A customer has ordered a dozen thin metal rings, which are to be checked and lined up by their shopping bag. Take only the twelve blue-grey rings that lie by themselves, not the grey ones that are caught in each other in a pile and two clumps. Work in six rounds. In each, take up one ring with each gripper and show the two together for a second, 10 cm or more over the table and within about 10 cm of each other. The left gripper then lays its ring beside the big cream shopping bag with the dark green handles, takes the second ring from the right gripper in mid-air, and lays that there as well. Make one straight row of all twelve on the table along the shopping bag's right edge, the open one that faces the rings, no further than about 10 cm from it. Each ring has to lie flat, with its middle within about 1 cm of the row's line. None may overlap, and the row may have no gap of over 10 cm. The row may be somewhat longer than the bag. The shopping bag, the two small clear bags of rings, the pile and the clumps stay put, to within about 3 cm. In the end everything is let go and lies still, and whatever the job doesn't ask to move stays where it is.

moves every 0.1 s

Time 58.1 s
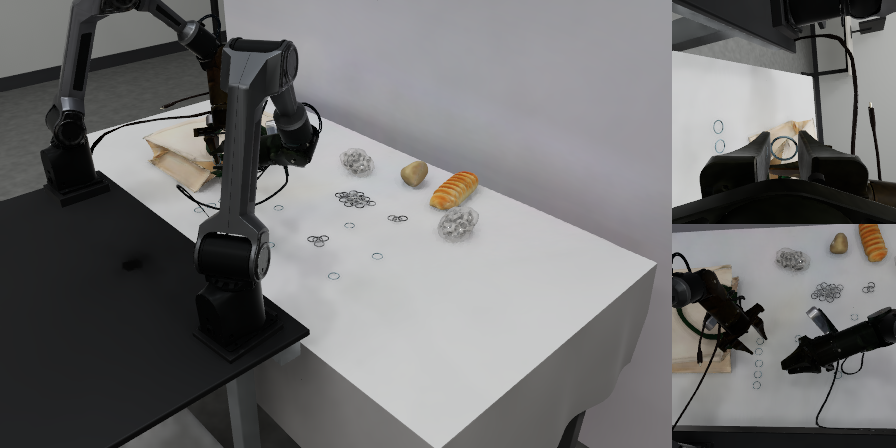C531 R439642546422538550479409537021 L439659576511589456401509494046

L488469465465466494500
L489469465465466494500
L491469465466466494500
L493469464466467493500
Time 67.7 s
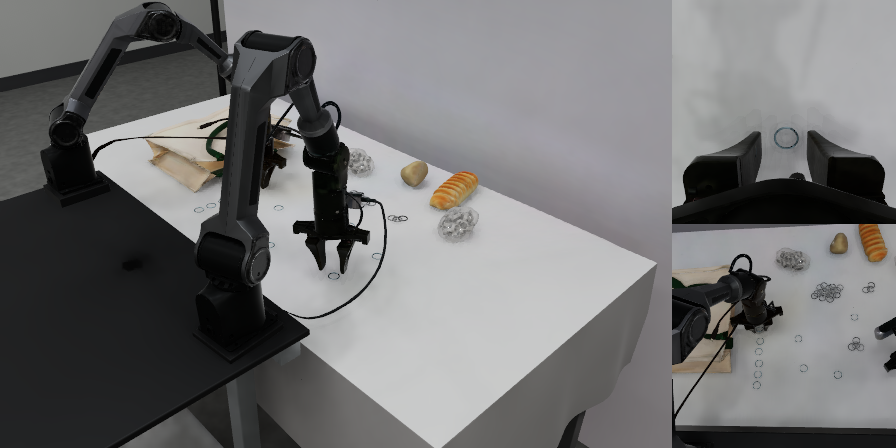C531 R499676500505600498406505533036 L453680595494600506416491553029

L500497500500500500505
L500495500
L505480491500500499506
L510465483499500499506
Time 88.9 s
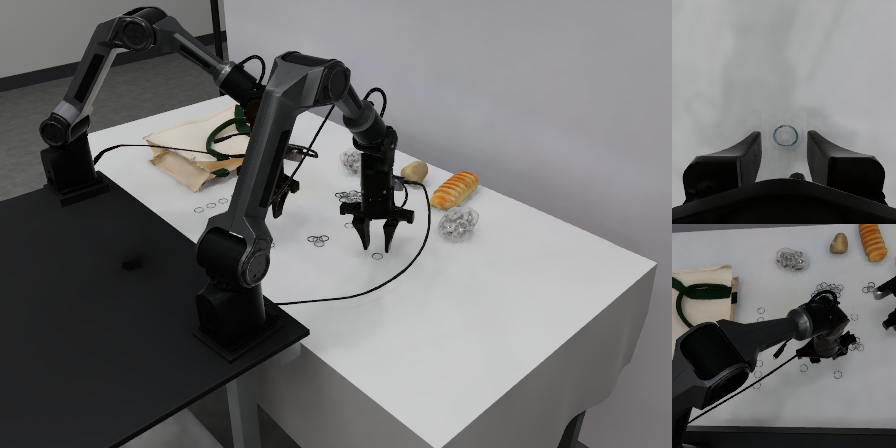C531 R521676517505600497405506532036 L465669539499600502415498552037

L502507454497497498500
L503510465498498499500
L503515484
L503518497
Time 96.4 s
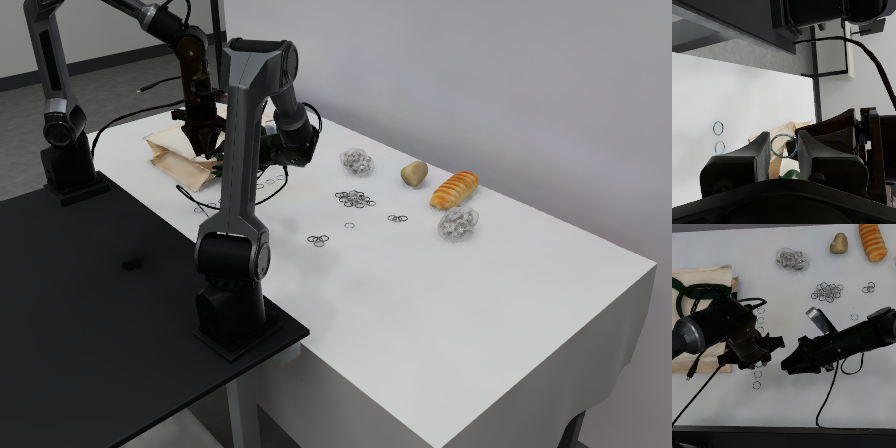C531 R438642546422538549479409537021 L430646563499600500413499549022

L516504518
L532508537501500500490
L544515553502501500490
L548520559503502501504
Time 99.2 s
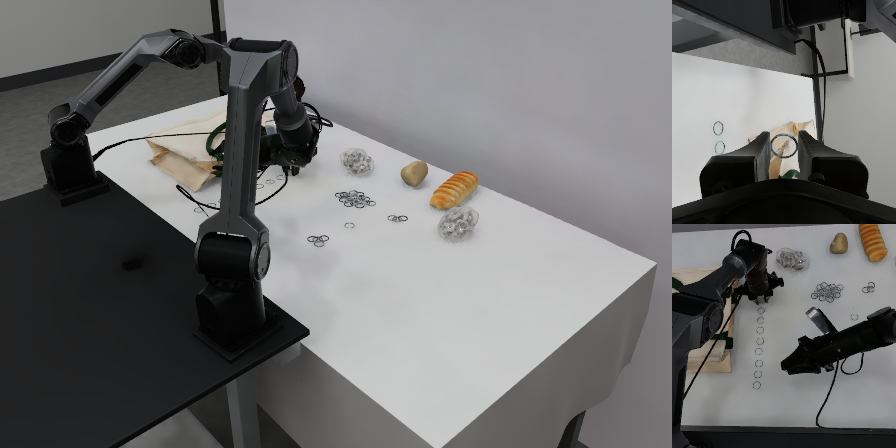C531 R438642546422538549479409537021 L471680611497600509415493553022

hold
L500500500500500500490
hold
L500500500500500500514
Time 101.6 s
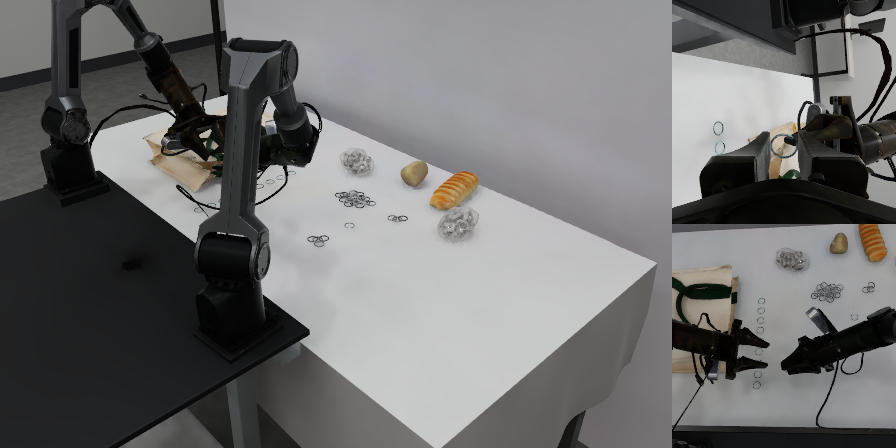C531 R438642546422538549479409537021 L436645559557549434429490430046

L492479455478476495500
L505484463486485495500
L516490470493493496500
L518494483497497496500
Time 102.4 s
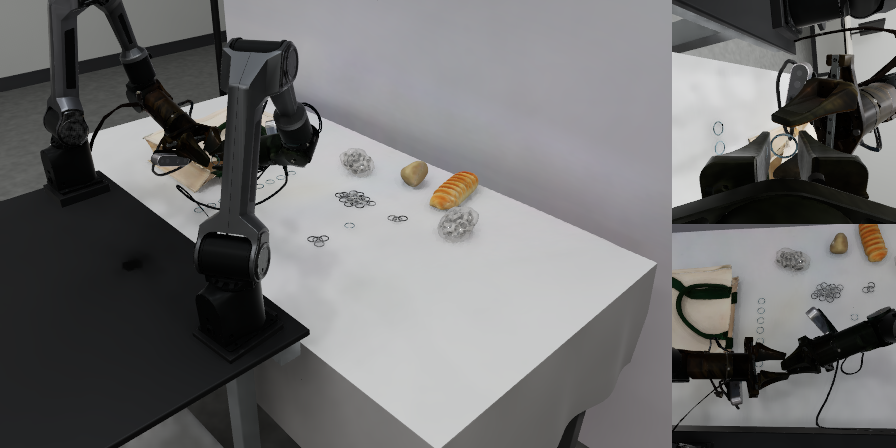C531 R438642546422538549479409537021 L439642547570537439442481421046

L502498498
L502498498
L502498498
L501498498
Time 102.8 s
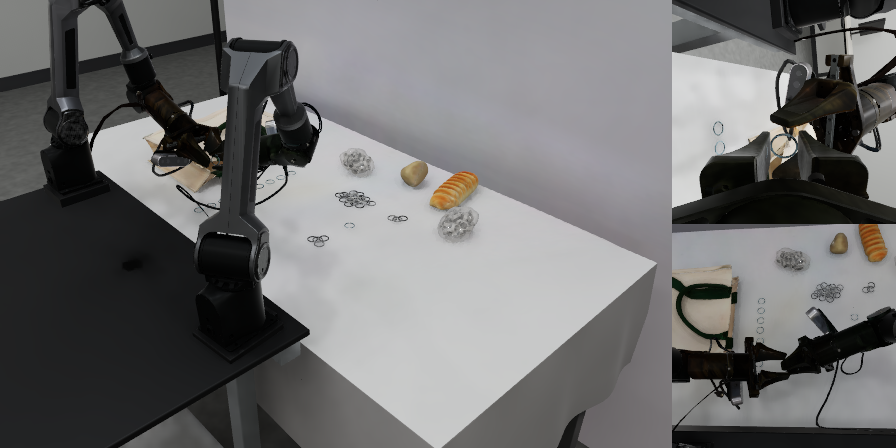C531 R438642546422538549479409537021 L440642547570537440442481421046

L501498498
L500498498
L500498499
hold
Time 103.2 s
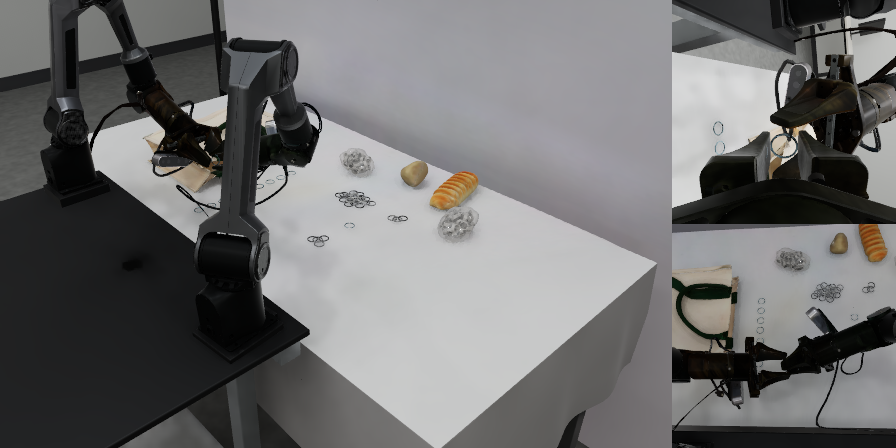C531 R438642546422538549479409537021 L440642547571537439442482421046

hold
hold
hold
hold
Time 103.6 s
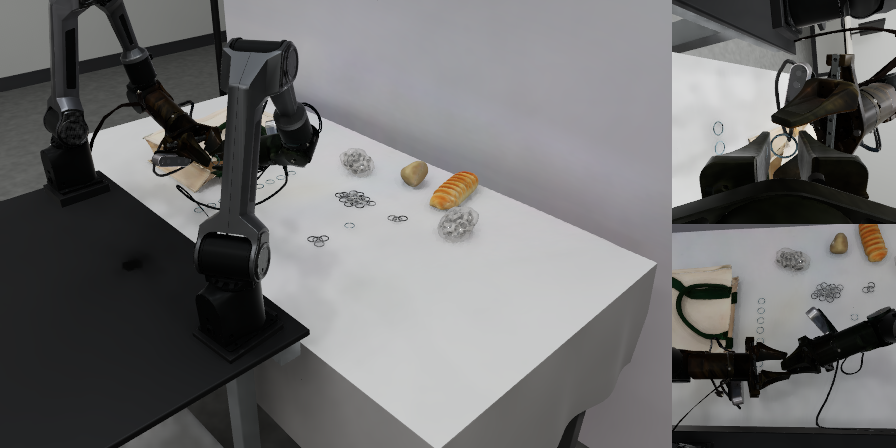C531 R438642546422538549479409537021 L440642546571536439441482421046

L500500500500500500469
L500500500500500500469
L500500500500500500484
L500501501500500500494
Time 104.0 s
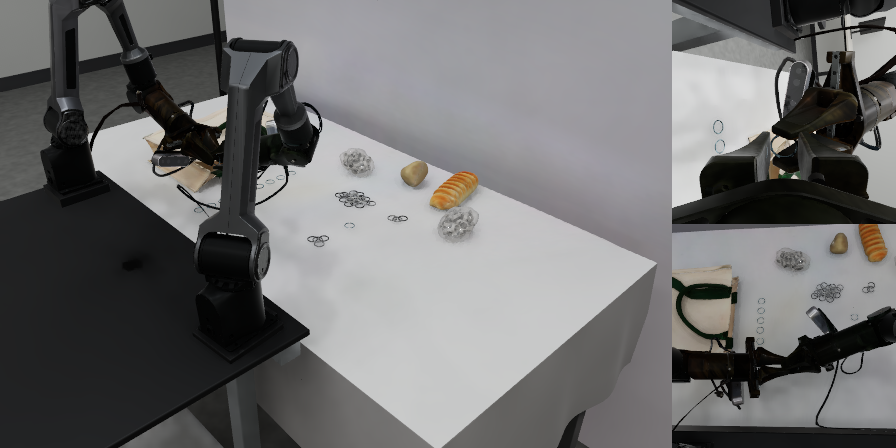C531 R439642546422538550479409537021 L440642546570536439441481421022

L500501501500500500494
L500500501500500500494
L500500501501500500504
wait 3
R499500499501500500515
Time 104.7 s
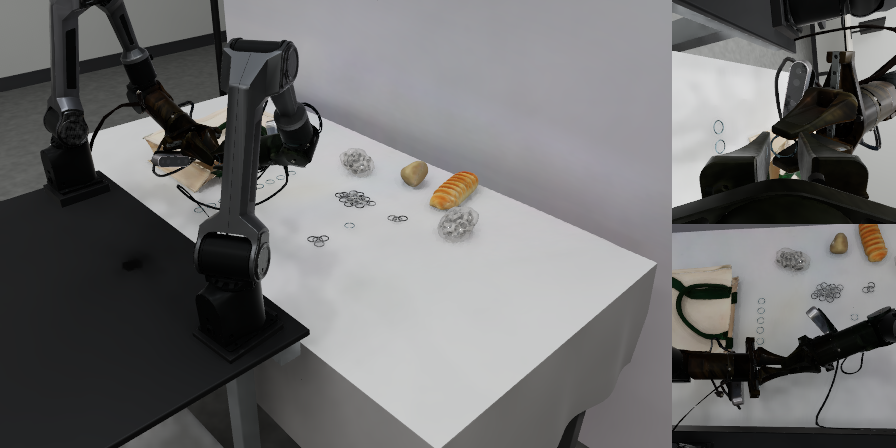C531 R439642546422538550479409537024 L440642546570536439441481421022

R499500499501500500515
R499500499500500500510
hold
hold
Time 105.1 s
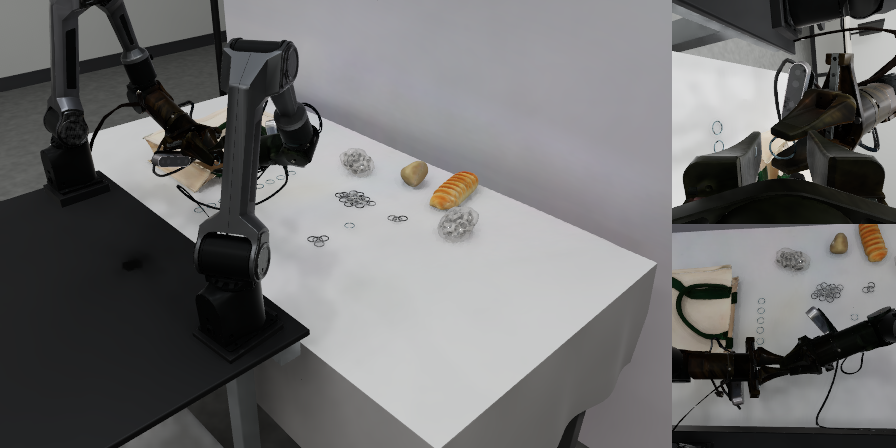C531 R439642546422538550479409536036 L440642546570536439441481421022

hold
hold
R526495489500500498500 L502500522502502501490
R551490478 L505500545504504501490
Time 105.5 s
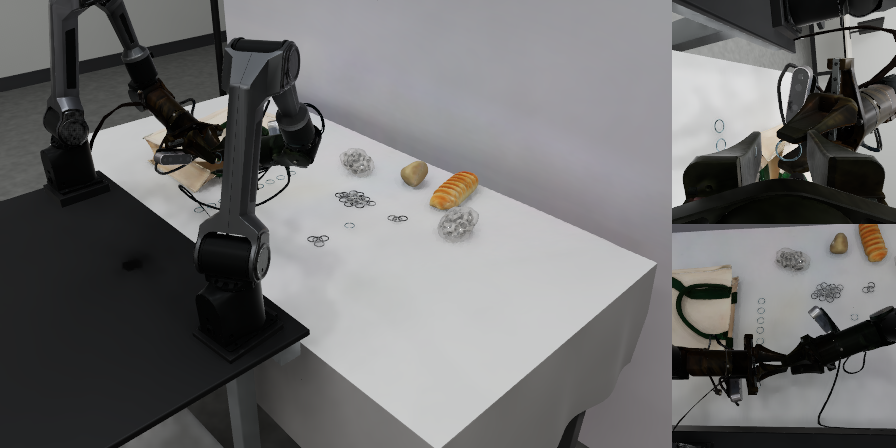C531 R442641545422538550479409537036 L441641551570537439440485421022

R574495478495496485500 L516507557514514502504
R583504483489491473500 L524514555522523504500
R578517495485488462500 L527518547528528506490
R573526502483487456500 L524521541531530507490
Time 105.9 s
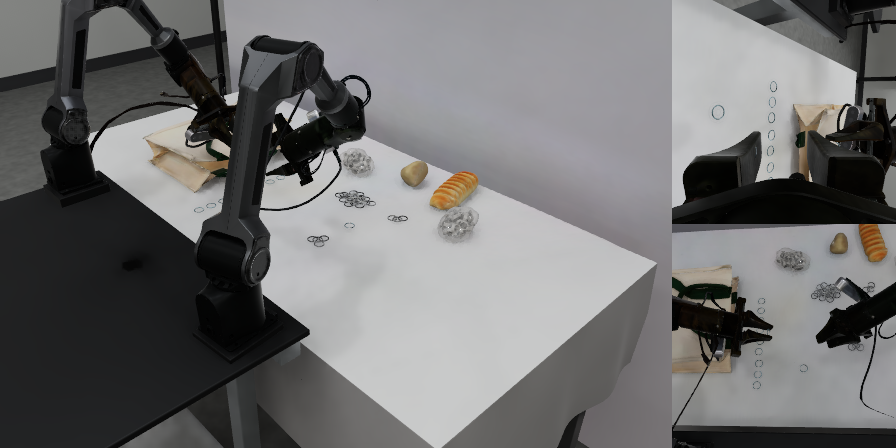C531 R467642541432563537451423541036 L449645571554555437423504437022

R570534507482488454500 L521523536533531508504
R569539509482488453500 L521523535533531507500
R569542510482488453500 L521522535533531507490
R571541511483488453500 L521521535533531507490
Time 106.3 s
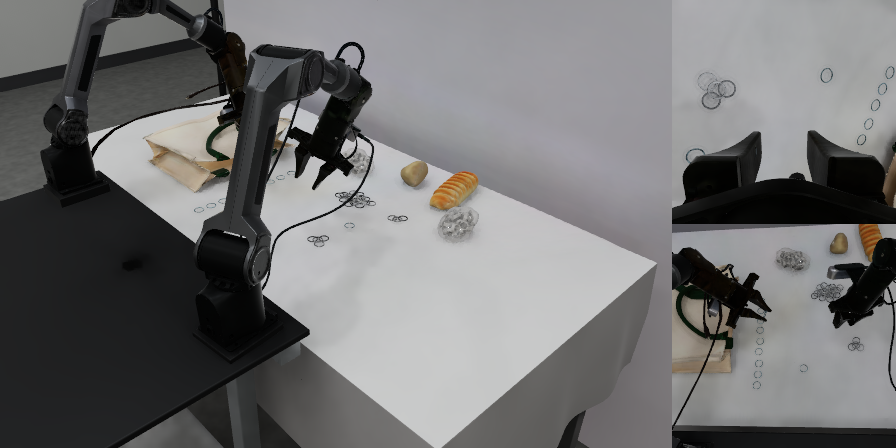C531 R488654543468594512415466541036 L458651585529581450405518473022

R568541512486490458500 L521521536534532507504
R564540512488491463500 L521521537534532507500
R548537511494495476500 L523522540534532507490
R537534510499498486500 L526523543534532506490
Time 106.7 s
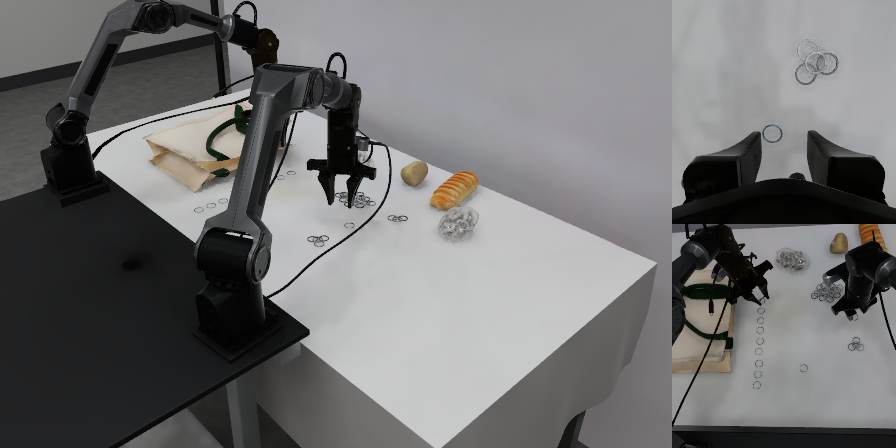C531 R504668545501600496405503532036 L466657599511597479402514516022

R521529508502500493500 L528525546534532506504
R510525507503501496500 L530527548533532506500
R507515506503501497500 L528530543525524505490
R506508504502500497500 L525532538517516503490
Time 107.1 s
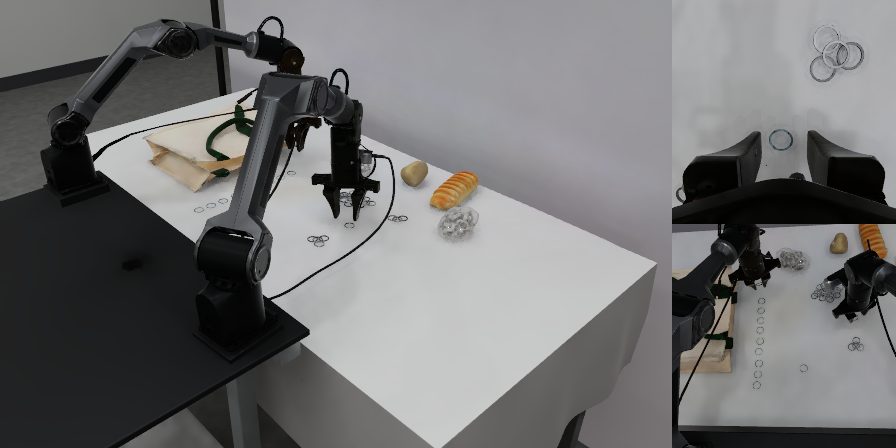C531 R506675546504600497405505532036 L476666615503600509412498548022

R505503504 L516535524509508502504
R505502504 L508536511504504501500
R506502504 L502532503501502500490
R506502504 L501527500
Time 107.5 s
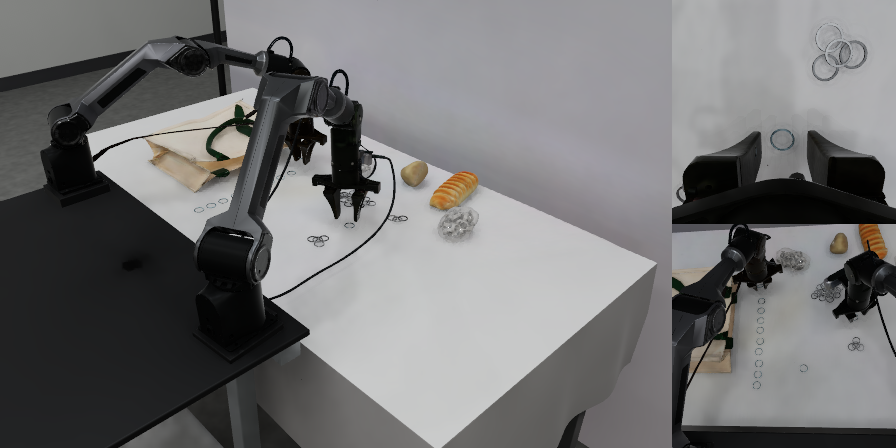C531 R507676546505600497405505532036 L478677618502599514415495552022

R504501503 L500517499501501499504
R503500502 L500510499
R502499502 L500506499500500500490
L501504499
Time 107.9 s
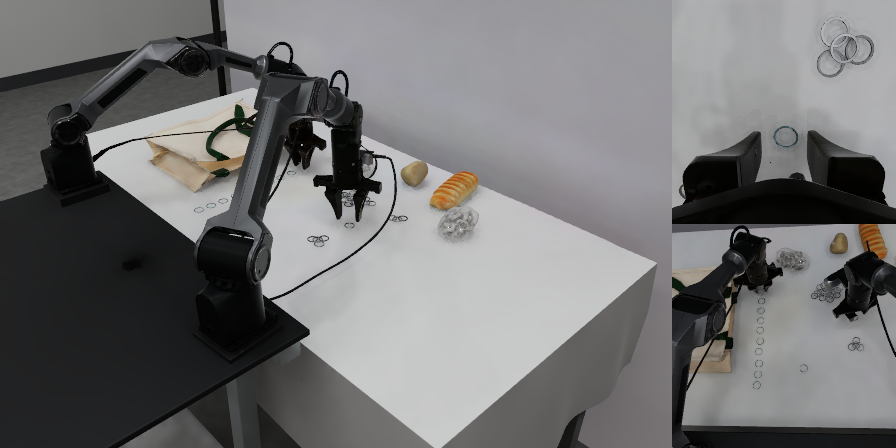C531 R507676546506600498405506532036 L478679618503599514415495553022

L501504499500500500504
L501504499
L501503499500500500490
L501502499
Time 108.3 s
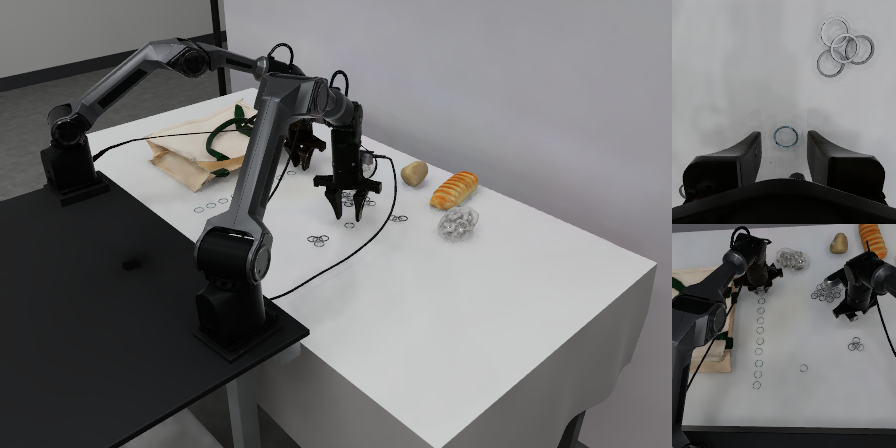C531 R507676546506600498405506532036 L477680618502599514415494553022

L502501500500500499504
hold
L501500500500500500490
hold
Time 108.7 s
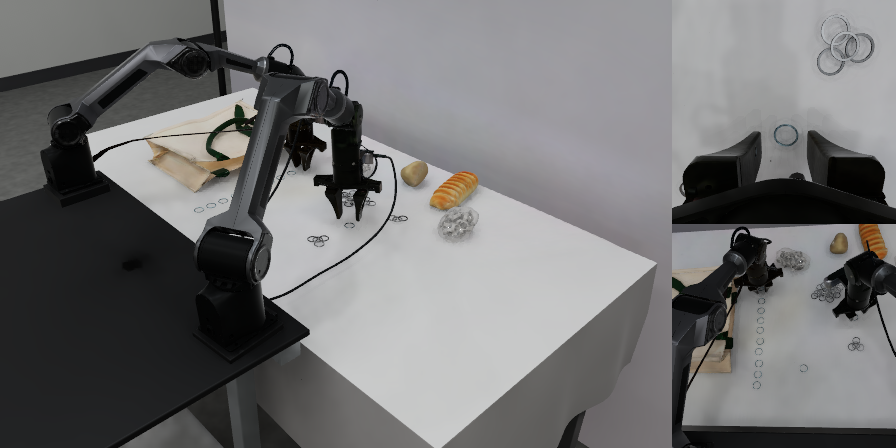C531 R508676547506600498405506532036 L478680618503599514415495553022

L500500499500500500504
hold
L499499499500500500490
L499499499500500500514
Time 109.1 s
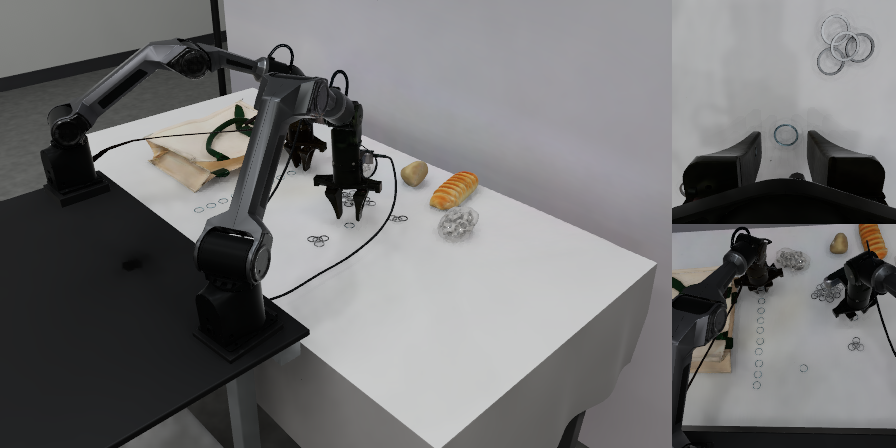C531 R508676547506600498405506532036 L478681618503599514415495553024

L499500499500500500511
L500496500500500500506
L501493500
L497479489500500500505
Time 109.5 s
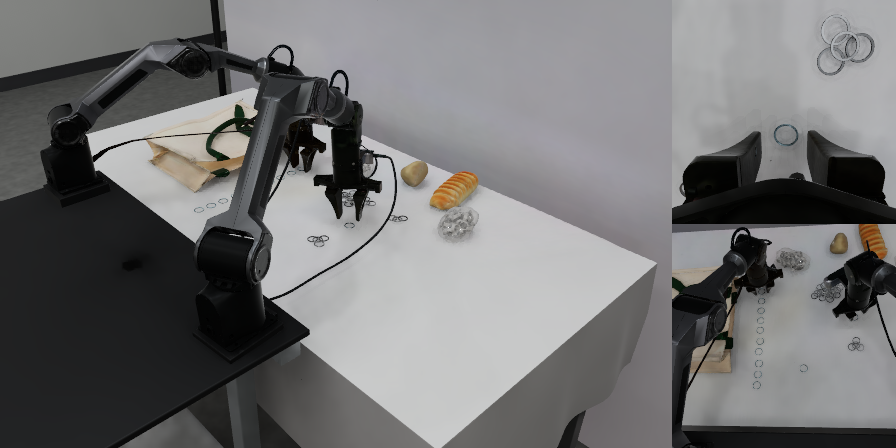C531 R508676547506600498405506532036 L477680618502599514415495553033

L493466478500500500505
L483464451499500500500
L474469428497499500500
L471482416495499500500
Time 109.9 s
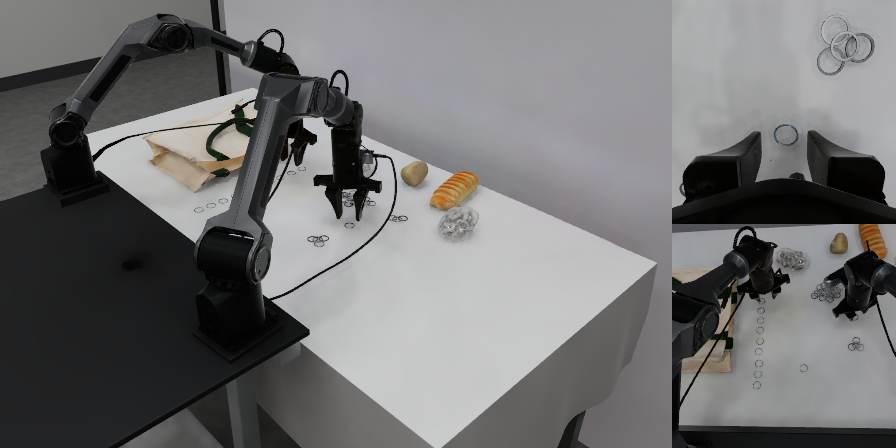C531 R508676547506600498405506532036 L471669601501599512415495553037

L471491415494498500500
L472498418493498500500
L473501421493497500500
L475503425493497500500
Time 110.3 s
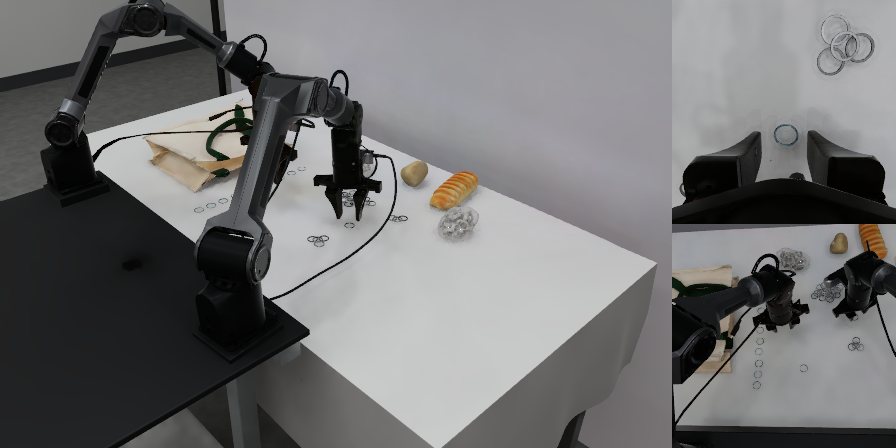C531 R508676547506600498405506532036 L461668574500600506415496553037

L476504428493497500500
L479506438494497499500
L481507446495497499500
L486510460496497499500
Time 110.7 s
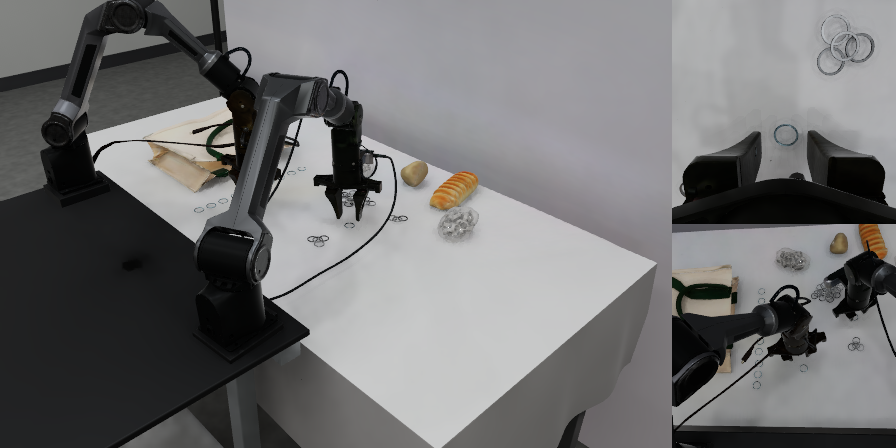C531 R508676547506600498405506532036 L454670554500600501415499552037

L490513471498498500500
L496516487
L500520499
L499517503
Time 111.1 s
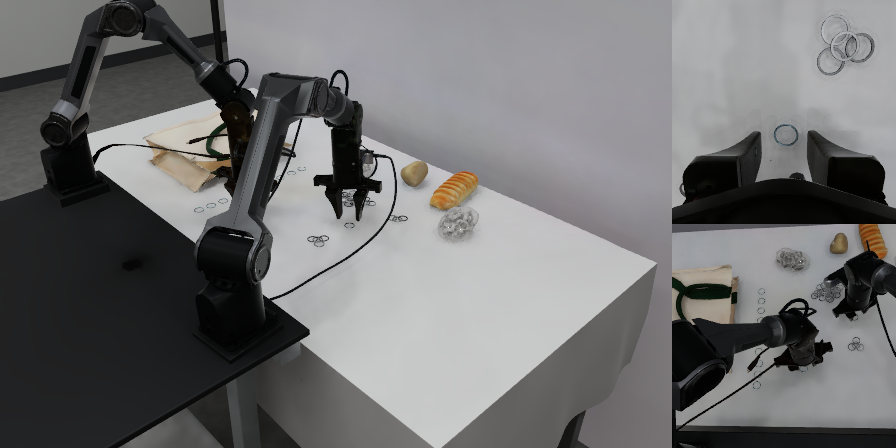C531 R508676547506600498405506532036 L454674549501600500414501551037

L498512503
L497507503
L497505503
L497504502
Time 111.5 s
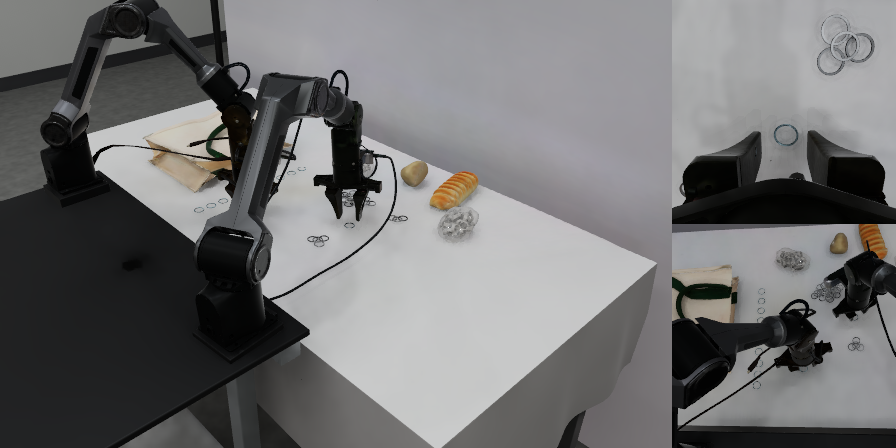C531 R508676547506600498405506532036 L454675549501600500414501551037

L497504502
L497504502
L498502501
hold
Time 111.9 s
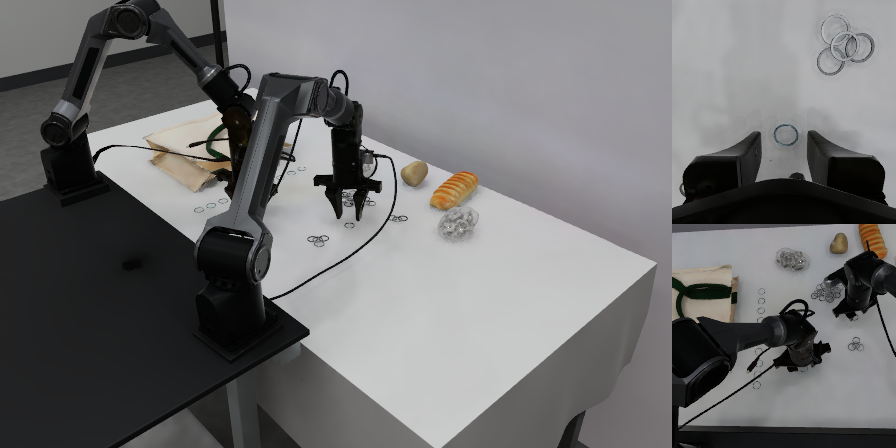C531 R508676547506600498405506532036 L453676550500600500414500550037

hold
hold
R499509499 L499508500
R499518499 L499516500
R499521499 L499518500
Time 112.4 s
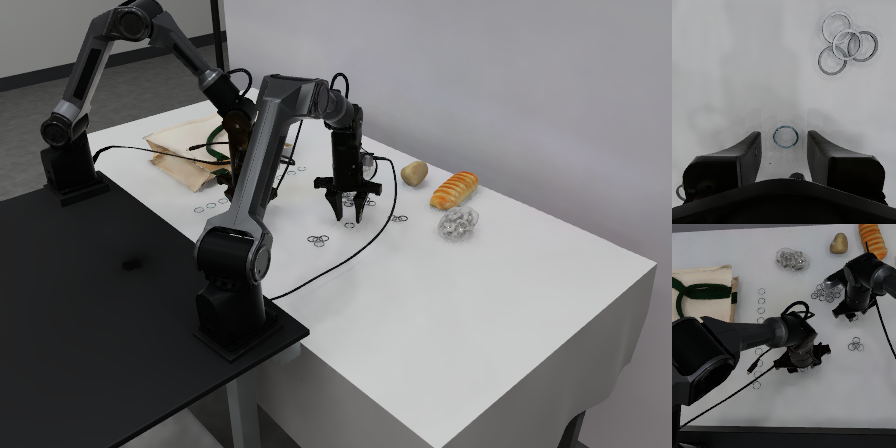C531 R508678547506600498405506532036 L453679549500600500414500550037

R500521498 L500516500
R500516497 L501511500
R500512498 L501509500
R499508498500501501489 L501505500500500499489
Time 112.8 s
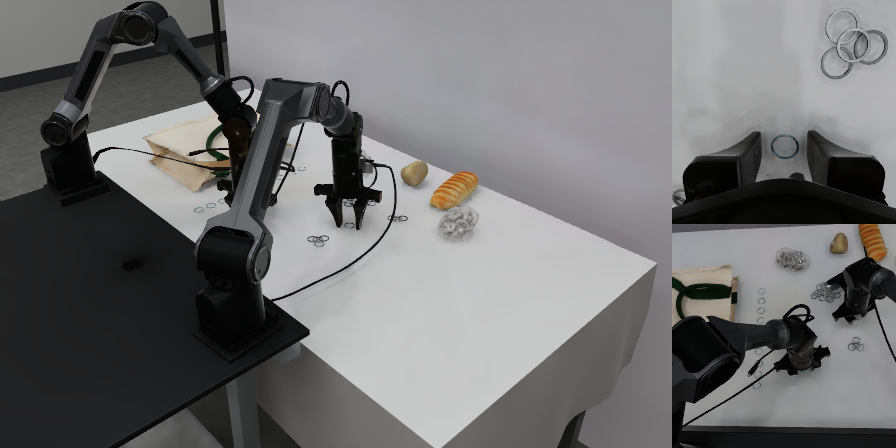C531 R508681547506600498405506532034 L453682549500600500414500550034

R499507498500501501489 L501504500500500499489
R500508498500501501493 L499505501500500500494
R500509497 L497506501
R500509496 L497506501
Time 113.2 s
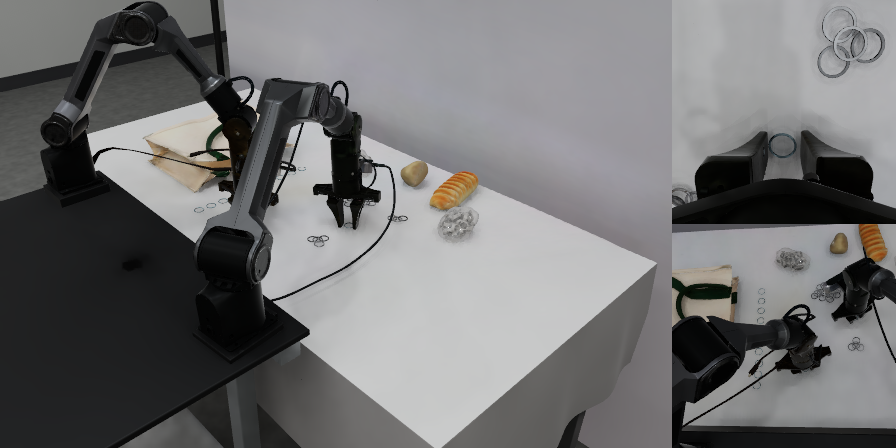C531 R507681547506600499405506532025 L454682549502600500414502550026

R501509496 L497506501
R501509496499501500494 L497506501500500501495
R501509497499501500494 L497506501500500501495
R501509496 L496506500
R501509496 L496506500
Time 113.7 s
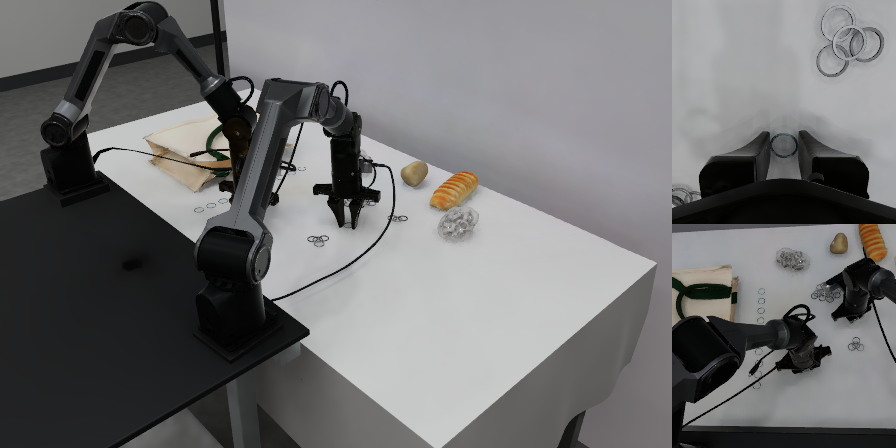C531 R507681547506600499406506532022 L454682549502600500414502550022

R501509496 L496506500
R501508496 L496506501
R501508496499500501493 L496506501500500502493
R501508496499500501493 L496506500500500502493
R501508496499500500493 L496506500500500502494
R501508496 L496506500500500502494
R501508496 L496506500500500502494
R501508496 L496506500500500502504
R501508496 L496506500
R501508496 L496506500
R501508496499500501504 L496506500
R501508496499500501490 L496506500
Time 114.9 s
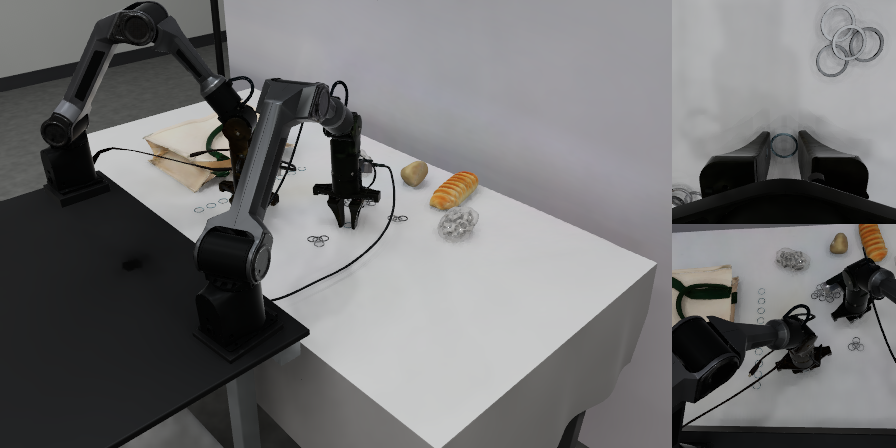C531 R507681547506600499406506532021 L454682549502600500414502550022

R501508496 L496506500
R501508496499500500504 L496506500
R501508496 L496506500
R501503496 L496501500
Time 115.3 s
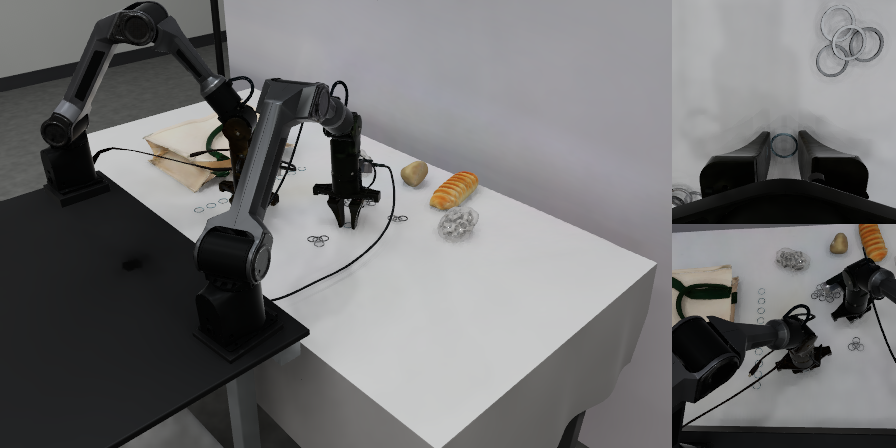C531 R507681547506600499406506532021 L454682549502600500414502550022

R501499496 L495497500
R489483495500501502490 L488481505500500502490
R478467493 L482465509
R452451491505504514490 L466446518501500501504
R431438492510508526490 L456435525
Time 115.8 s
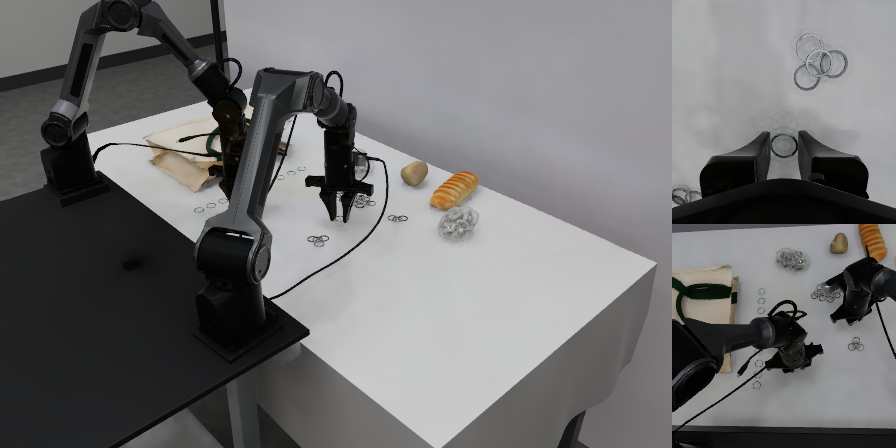C531 R499673545499600501406499535021 L447671553501600500413501550022

R421439493515511537490 L453439526501501501490
R421443493517512542490 L455446525
R425448493518513544490 L464456520501501502504
R428450495518513544490 L470462515
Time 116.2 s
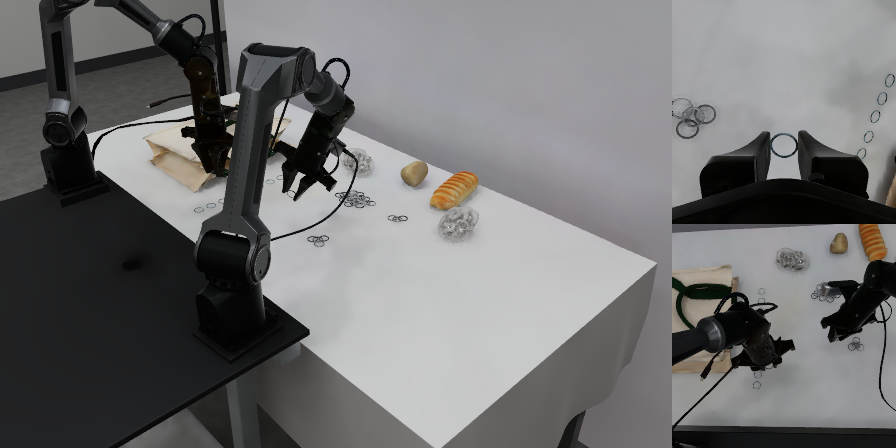C531 R477659542462591517421459544021 L435655560501600500413500549021

R428451498519512544490 L481470509500501501490
R427451500520512544490 L488476505
R431454505519511539490 L494485502500501501504
R436457510518510534490 L498490500
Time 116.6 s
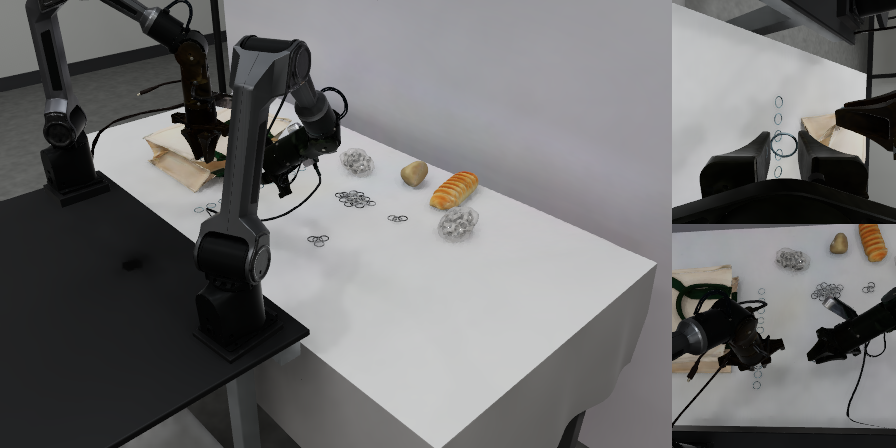C531 R452647541428556542462419545021 L429648563498600501413498550022

R448468515514506523490 L501492500500500499490
R459477518511504515490 L503492500
R475487514507501508490 L503492500500500498504
R487495509504500505490 L503492500
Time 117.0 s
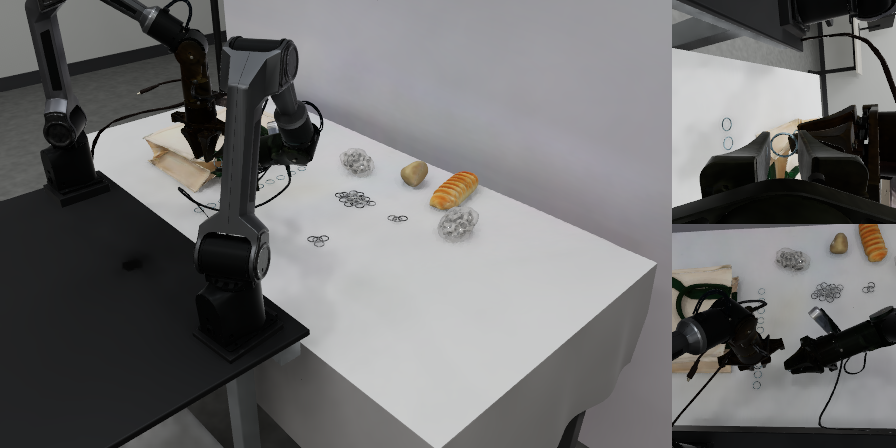C531 R440643545424541549477411539021 L429648563499600501413499550022

R494496504503500503506 L502494500500500499490
R496493503504499502500 L501496500
R496490503504499502500 L500498500500500500504
R496490502504499502500
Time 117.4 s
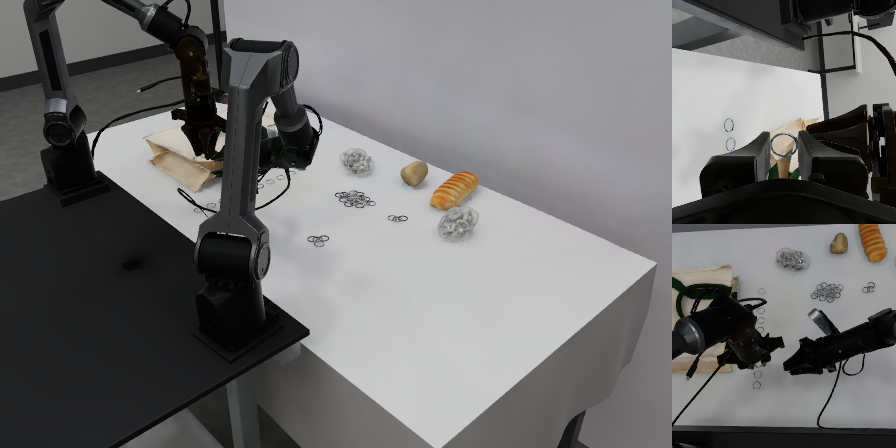C531 R440645546424541550478411540021 L430646563499600501413499550022

R496490502504499502500 L500500500500500500490
R496489502504499502500
R496491501503499502500 L500500500500500500504
R497493501
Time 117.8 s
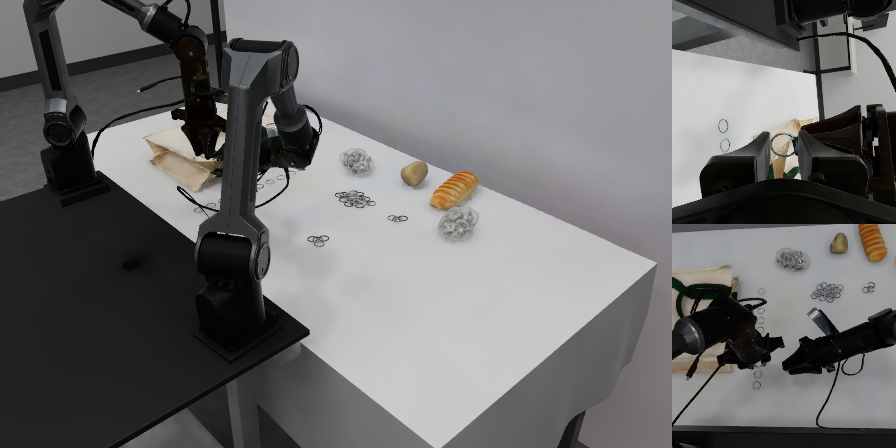C531 R439643546423539550479410538021 L430646563499600501413499550022

R499495501 L500500500500500500490
R500496501
R500497501 L500500500500500500504
R500498500
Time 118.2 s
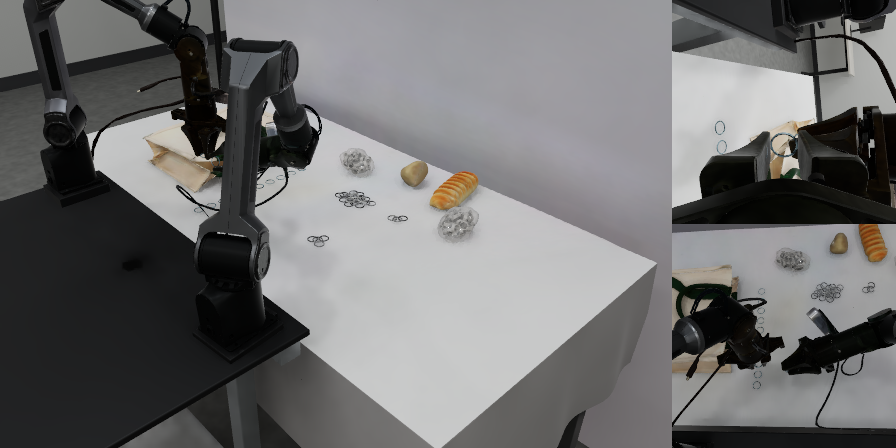C531 R439643546422538550480410537021 L430646563499600501413499550022

R500498500 L500500500500500500490
hold
L500500500500500500504
hold
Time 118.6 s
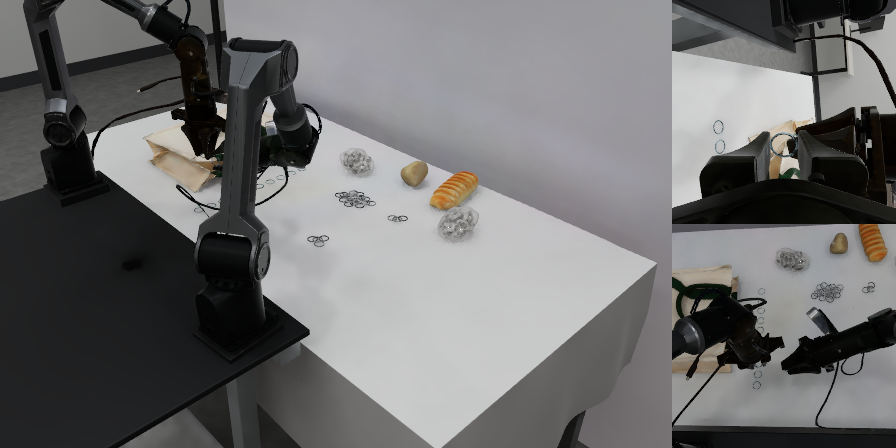C531 R439642546422538550479409537021 L430646563499600501413499550021

L500500500500500500490
L517503518
L534507537502500499504
L548513553504501498500
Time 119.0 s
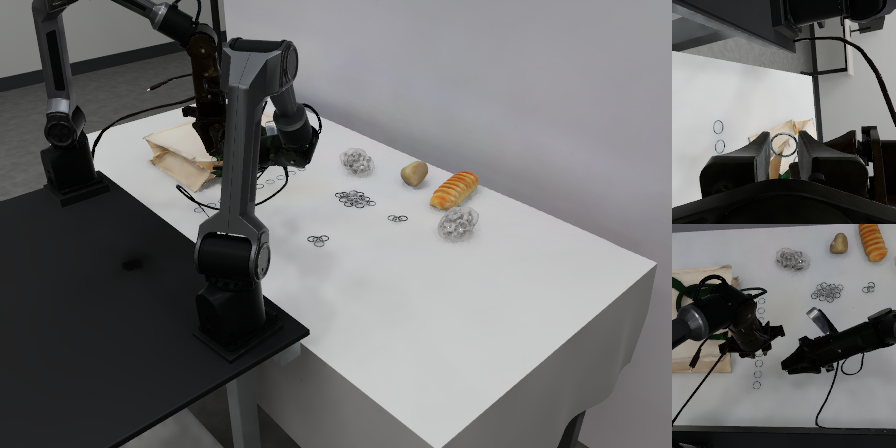C531 R439642546422538550479409537021 L437647569501600501413500549021

L552518560505502498500
L554520563507503498490
L554522564508503498490
L554523563509503497504
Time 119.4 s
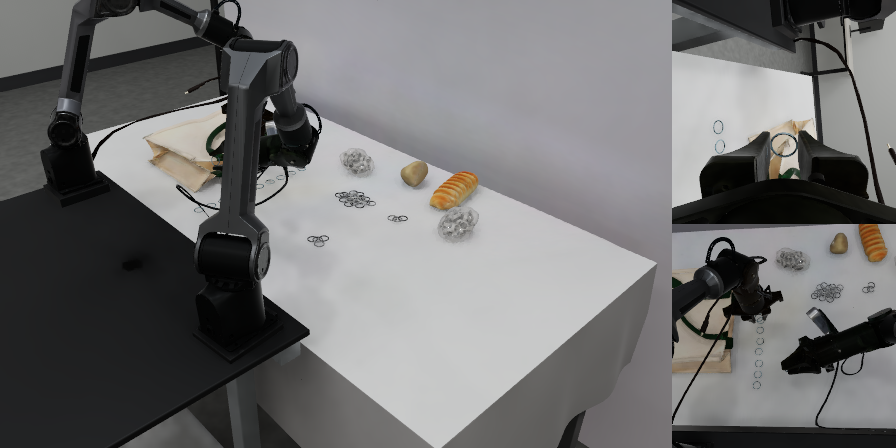C531 R439642546422538550479409537021 L455653590503600507413499550021

L553523562509503497500
L551524560509503497500
L549525559509502497490
L543527554508502499490
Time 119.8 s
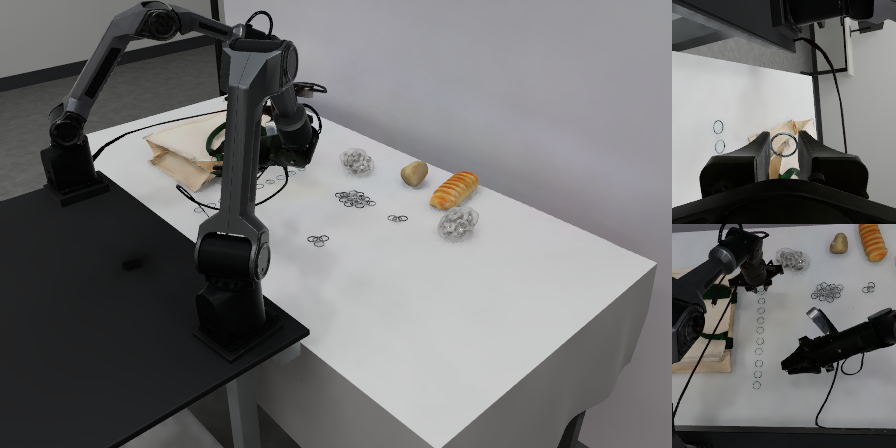C531 R439642546422538550479409537021 L473661610509598516414500552021

L539528549507502500504
L530528539504502501500
L522529531
L511530519501501502490
